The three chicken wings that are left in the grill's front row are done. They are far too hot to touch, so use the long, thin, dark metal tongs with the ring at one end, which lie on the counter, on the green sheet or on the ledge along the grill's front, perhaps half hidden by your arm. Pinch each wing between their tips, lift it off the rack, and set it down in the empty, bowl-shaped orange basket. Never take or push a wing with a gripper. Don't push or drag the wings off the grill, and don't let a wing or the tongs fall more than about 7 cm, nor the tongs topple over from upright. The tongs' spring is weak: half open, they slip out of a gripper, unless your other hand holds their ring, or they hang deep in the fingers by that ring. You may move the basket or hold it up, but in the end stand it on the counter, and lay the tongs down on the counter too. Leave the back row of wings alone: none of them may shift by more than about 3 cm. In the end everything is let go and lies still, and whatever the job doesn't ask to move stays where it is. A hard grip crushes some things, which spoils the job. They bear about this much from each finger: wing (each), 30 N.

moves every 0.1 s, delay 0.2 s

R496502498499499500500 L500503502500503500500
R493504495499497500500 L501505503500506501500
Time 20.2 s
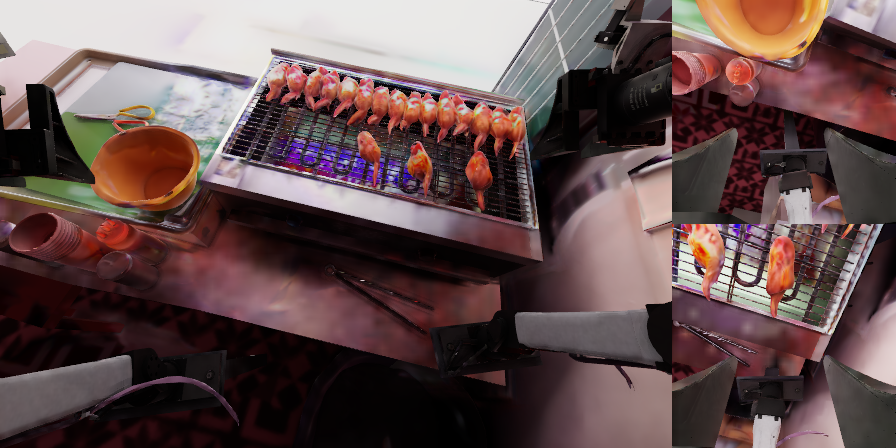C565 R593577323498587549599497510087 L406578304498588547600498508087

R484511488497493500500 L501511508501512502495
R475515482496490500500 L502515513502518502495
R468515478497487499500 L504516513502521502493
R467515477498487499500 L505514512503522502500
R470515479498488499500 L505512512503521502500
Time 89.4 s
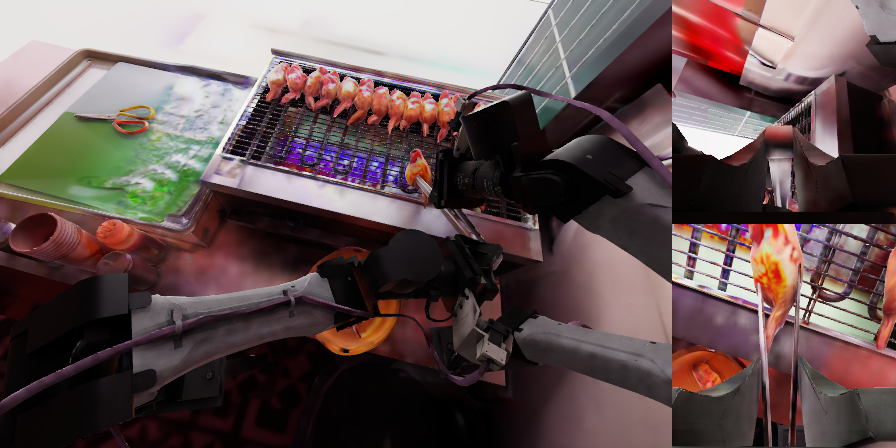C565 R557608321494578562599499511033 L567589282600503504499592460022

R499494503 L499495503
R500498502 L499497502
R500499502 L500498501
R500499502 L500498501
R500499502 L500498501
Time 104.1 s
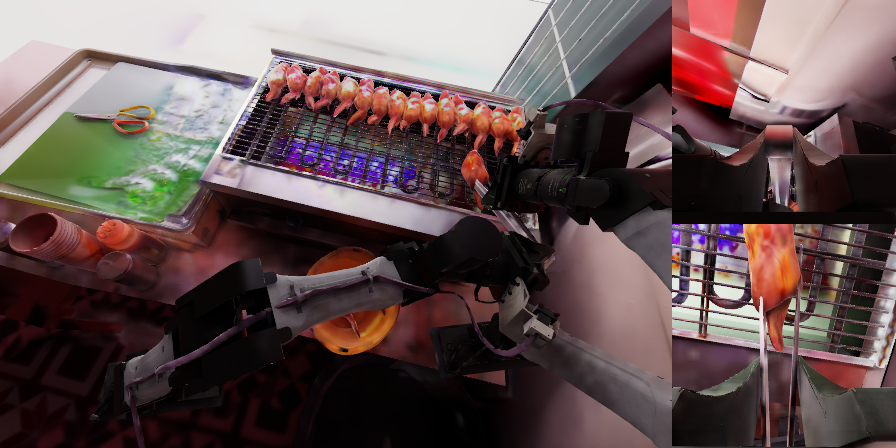C565 R589615323505578562600498495032 L591595283599498488497591458022

R500504493497500500490 L501507497497500502490
R499500492 L500503495497500502490
R497491488500499500490 L500496489499499502490
R496482484501498500490 L499489484501498503490
R494473481503497501490 L498482482502497503490
R493464485507497501490 L496476484503495502490
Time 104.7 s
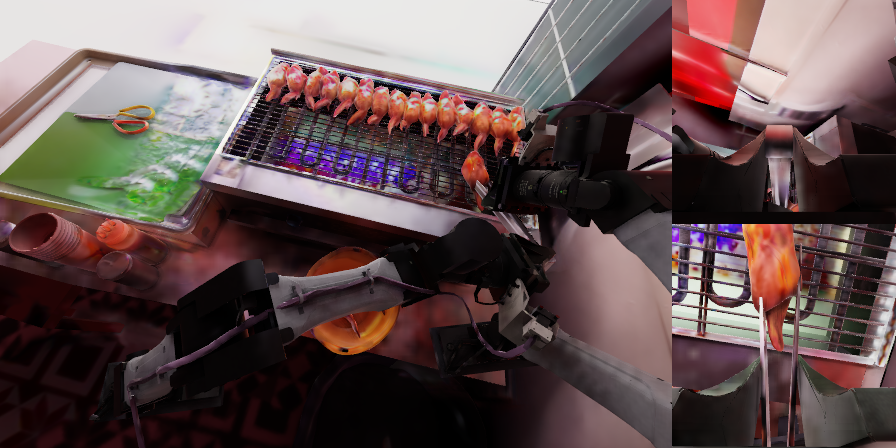C565 R589615320506579561600497494032 L592595280599499486495591459022

R492462493509496501490 L496475490504495500490
R492460500511496501490 L495475496505494500490
R492462507512496501490 L494478503506494499490
R492463510512497501490 L494479506506495498490
R493465512512497501490 L494481507506495498490
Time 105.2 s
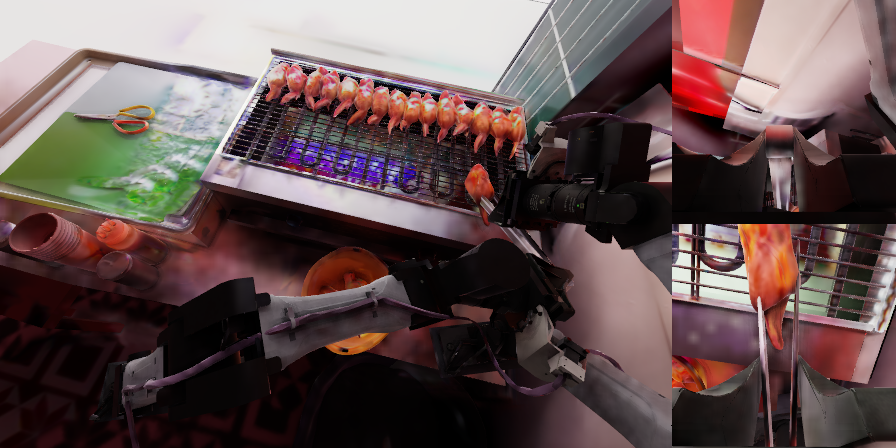C565 R589614312504582557600498495032 L593593272599503486492590457022

R494465512512497501490 L494481507506495498490
R494465511512497500490 L494481507506495498490
R494465511512497501490 L494481507506495498490
R495469510511498501490 L495484507505496498490
R497478508509499501490 L496489505503497499490
R499487505505499500490 L497495505
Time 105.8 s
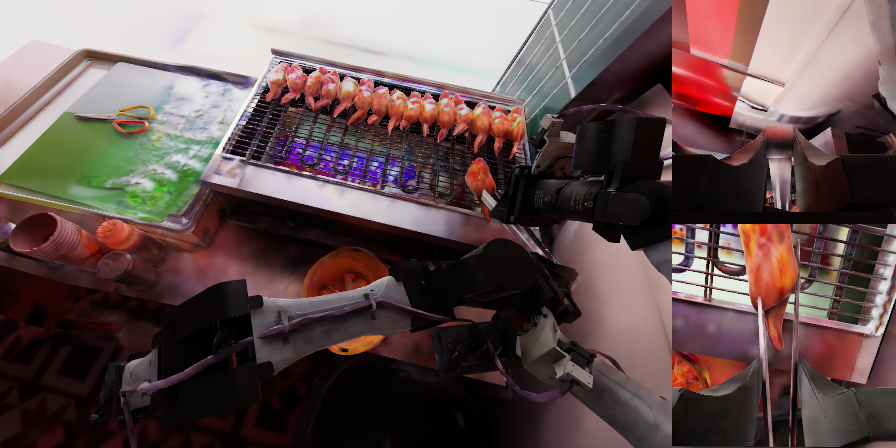C565 R588609313503580561600498497032 L592590273599502488493592461022

R500493504 L498498504
R501496503 L499500504
R501498503 L499501503
R501499502 L500502503
R501499502 L500502503
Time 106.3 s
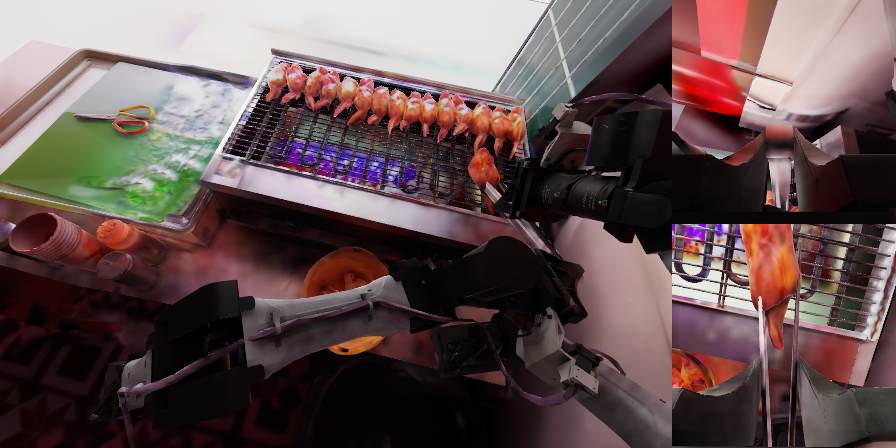C565 R587605314502577564600499498032 L592588273599501489495593464022

R501499502 L500502502
L500502502
L500502502
L500502502
L500502502
L500502501
L500502501
L500502501
L500502501
L500502500
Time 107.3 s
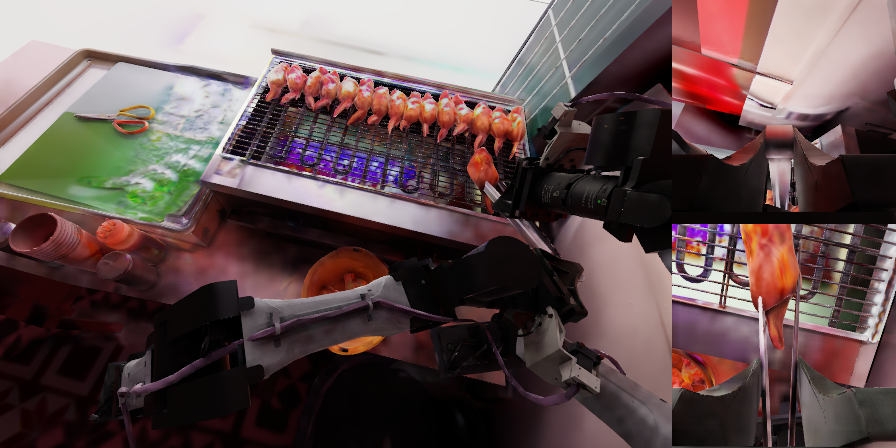C565 R587605314501576565600500499032 L592587274600501490495593463022

L500502500
R495499495500499500490 L496501495499499500490
R488498489500498500490 L491500490499497500490
R478497480500496500490 L484501481499495501490
R473497472500495500490 L480502473500493500490
R472498469499495500490 L479503470501493501490
R471499469499495500490 L479505470501493501490
R471500469498495500490 L479506470501493501490
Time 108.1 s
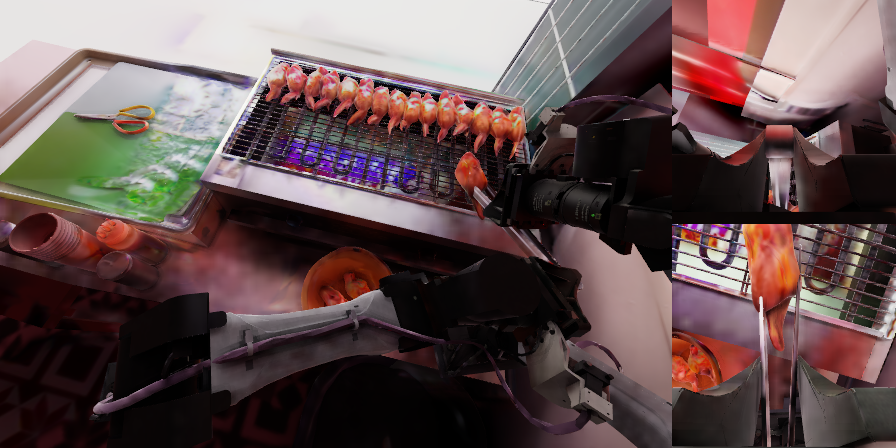C565 R578603309496575566600499507032 L586584270600501497498592460022

R471500469498496500490 L478506470502493501490
R481501478 L485508477502496502490
R481501478498499500490 L485508477503496502490
R478501476498498500490 L482508475503496502490
R472501472498496500490 L478508471503494502490
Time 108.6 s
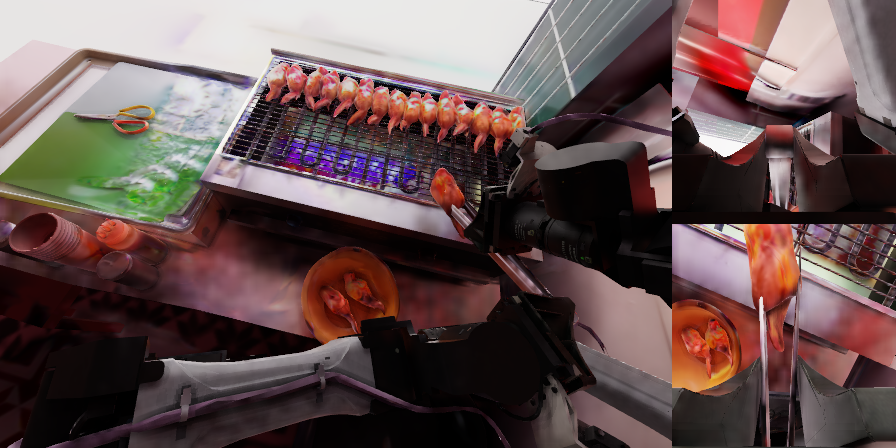C565 R565602298489575565598498519031 L577582260600500510504591459022

R481502480 L484509479503496502490
R481502480498499500490 L484509479503495502490
R478502477498498499490 L482509476503495502490
R472501473498497500490 L477508473503494502490
R481502481 L483510479503496502490
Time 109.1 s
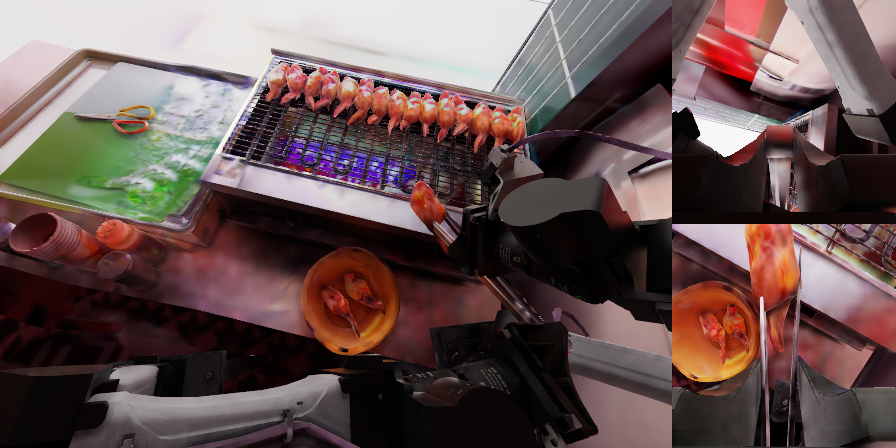C565 R555600289482576563596499528031 L571580252598500518507591459022

R481503481498499500490 L483510479503496502490
R478503479498498499490 L482509476503495502490
R471501474498497499490 L477508473504494503490
R481502482 L483509479504496503490
R480502482499500500490 L483509479504496503490
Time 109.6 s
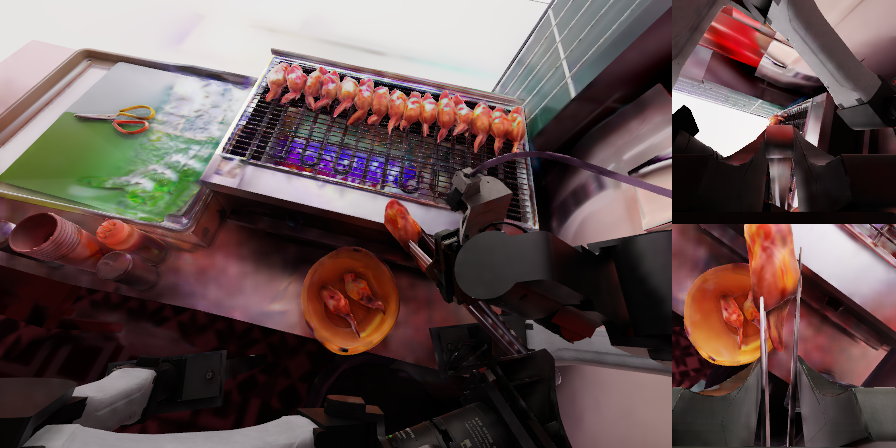C565 R543599280477577560592498538031 L562579245596499528513590459022

R477502480499499500490 L481509477504496504490
R470501476499497500490 L476508474504494504490
R480502484 L483509479504497504490
R483510484498497498490 L487514483503494503490
R482517483496494497490 L490518485501491502490
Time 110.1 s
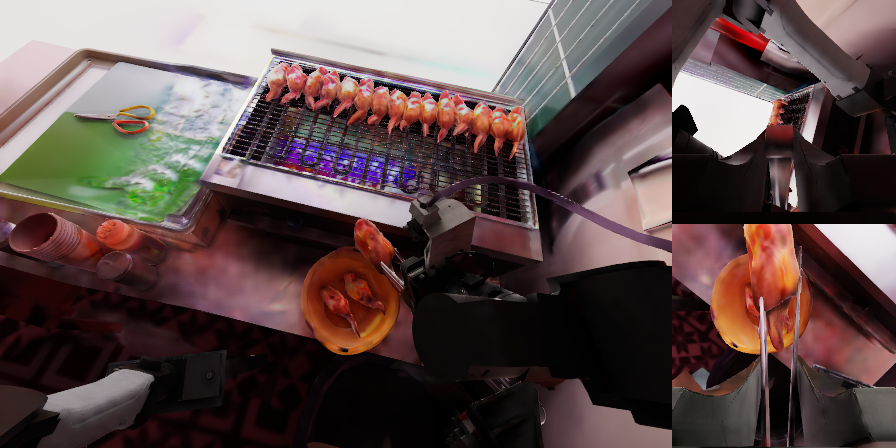C565 R531598270471577556588498547031 L554577238592499538517590460022

R488532485493489495490 L499527496498486500490
R500544490491486492490 L510535506496483498490
R510542495492489491490 L515534504497488499490
R516544496491488490490 L518533509495489498490
R517546499491486490490 L519533513494489496490
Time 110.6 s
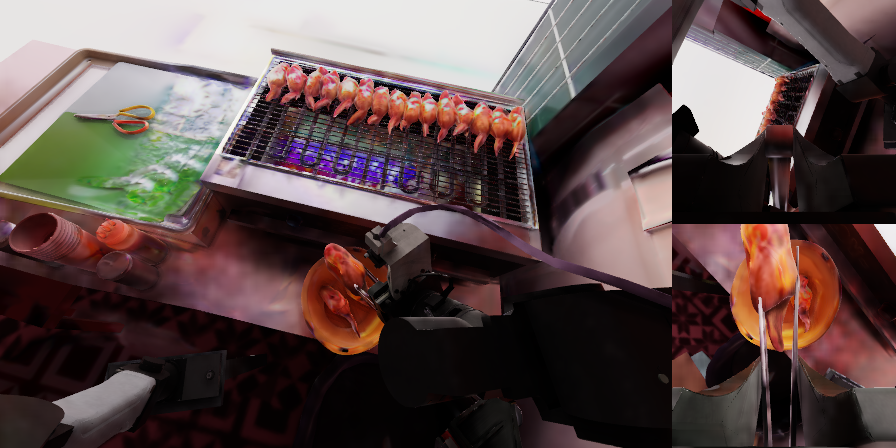C565 R524606265464581546579500561031 L552583239583499556528587460022

R519543499492487490490 L518531511494490496490
R517546498492489489490 L515534510494492496490
R516549498492490490490 L512537509494493495490
R516544498493492491490 L511533505496496496490
R515546498493495491490 L508536501496498497490
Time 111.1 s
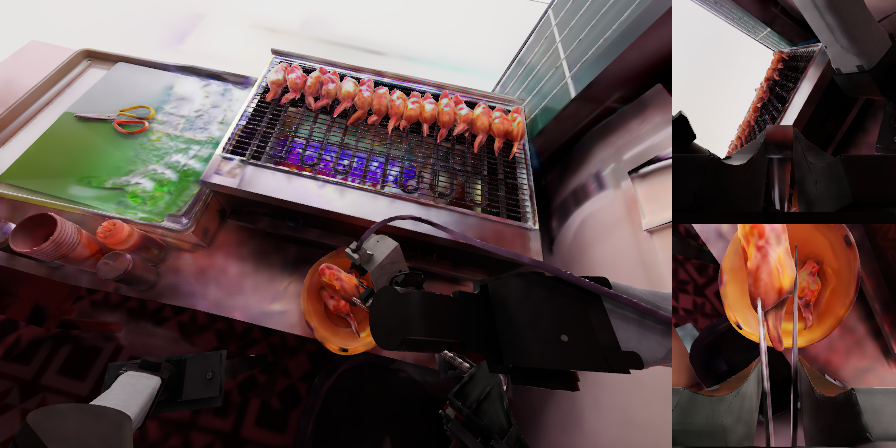C565 R525618265463586535569501572031 L555592246573500568538583459022

R513550497494497491490 L504540499497500497490
R514544497494499491490 L504537496498502498490
R515547498494501491490 L504541493498505499490
R514549499494502492490 L504545493499507500490
R515549499495503492490 L504545492500507501490
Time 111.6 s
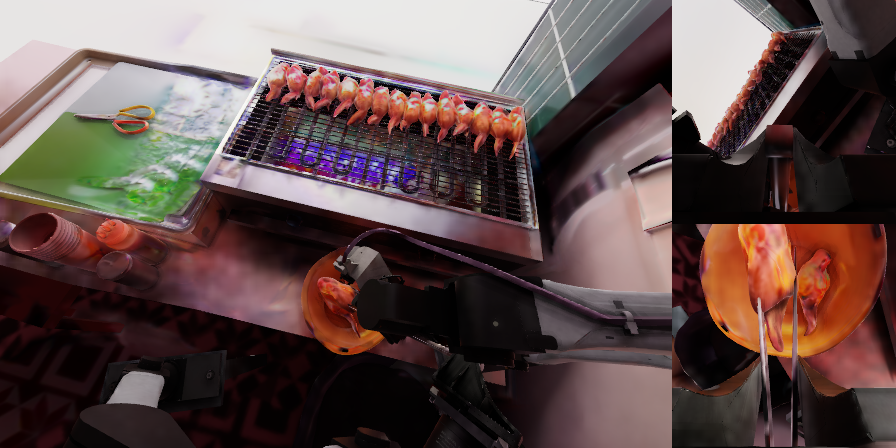C565 R525631266465589528563501578031 L555602250567499574548577458022

R517541497494503492490 L506539490500508501490
R517528497495504493490 L507527489501508502490
R517521498496504494490 L507521489501508503490
R516517498497504495490 L507518488502508504490
R516516498497504495490 L507517488502508504490
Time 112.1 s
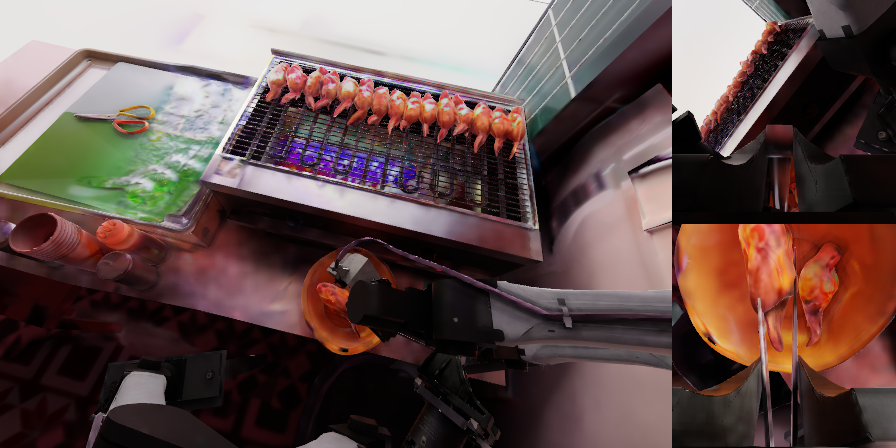C565 R524641266467591525562501578031 L553611252566499575551574457022

R516516498497504495536 L507517488502508504490
R516516498497504495536 L507517488502508504490
R515514498497503495530 L507514488503507504490
R515512497498501495500 L506506490503506504490
R510508497498500496500 L504499493503504503490
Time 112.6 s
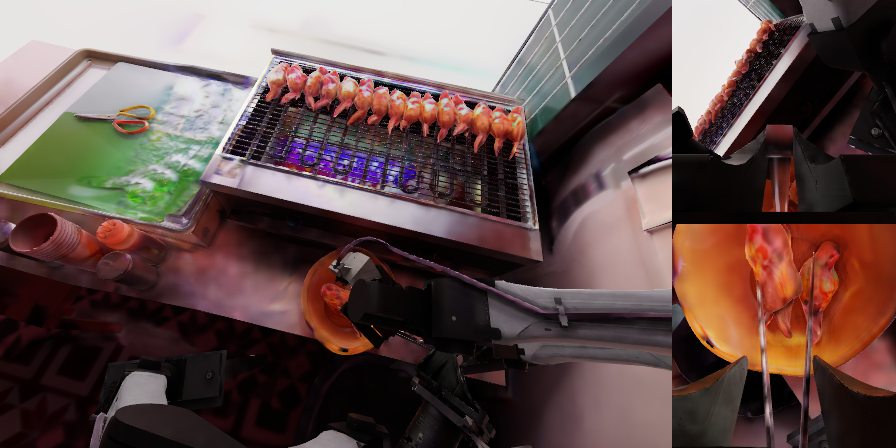C565 R525643266468591525565502576066 L554615251567500574550574455022

R506504497499499497500 L502496495503502502490
R503502498 L500496496502501501490
R506496496500499499500 L503493494503500502490
R508489495502500501500 L507489492503500503490
R511473492506501505511 L515479486506499506490
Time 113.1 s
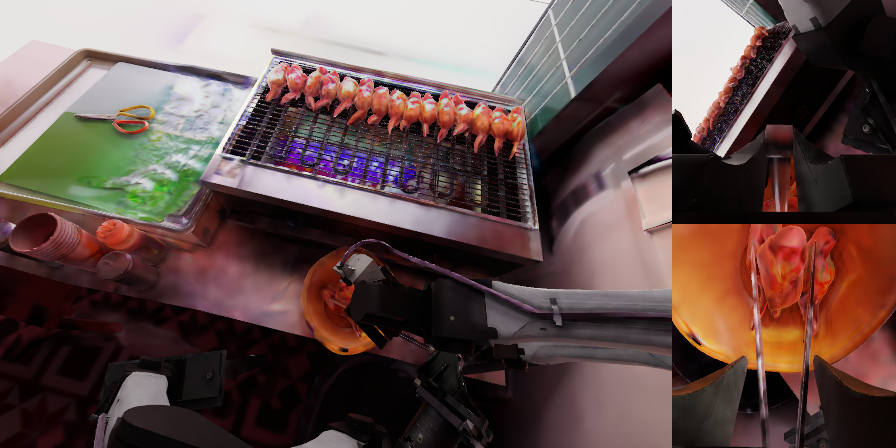C565 R528645266471593525566500575066 L555616250570500571546576454022

R513458490510502508511 L524468480508499506490
R511458491508501507511 L526469481510498507490
R505464496505501505506 L522478486511496508490
R497470499503501505500 L515489494510495509490
R494473499500498503500 L512497499511494510490
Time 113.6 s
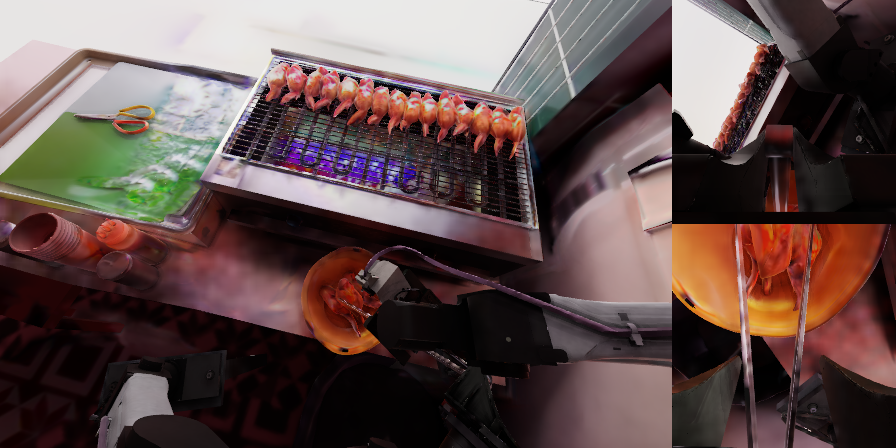C565 R537637262472592528566497575080 L563609242573501569536584460022

R494476498498497502500 L510498501510493509490
R494479498497496501500 L509498500509494508490
R493483497497495501500 L506497501507494506490
R494485498497495500500 L505496501506495505490
R494485498497495500500 L506496501506495504490
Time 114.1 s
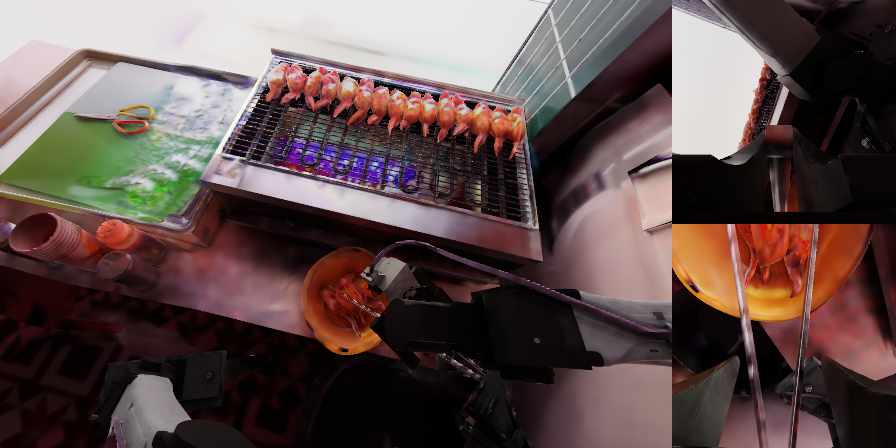C565 R539630260475593526565497576082 L568611241570502571524594474022

R491486496498493502488 L504495501504496503490
R488488494498492504488 L502494501502496501490
R489490495499493504493 L501492501500496499490
R489490497500494504460 L501491501500497498490
R489490499500496504460 L501493501500497498490
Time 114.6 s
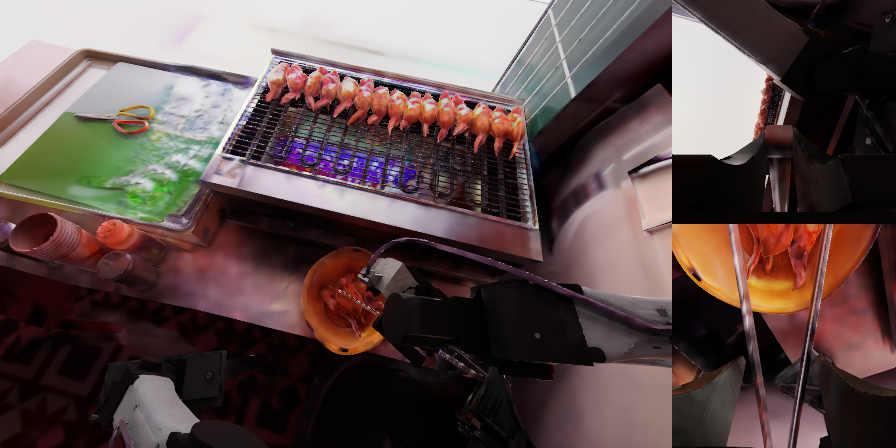C565 R539629259477595521562498579071 L569612241569501572520596480022

R489489500500497504460 L501494501499497499490
R490489501501497504468 L500494501499497498490
R490490503503497504476 L499495502499498498490
R493492504504498503493 L499497501
R494493505503500503494 L499498501
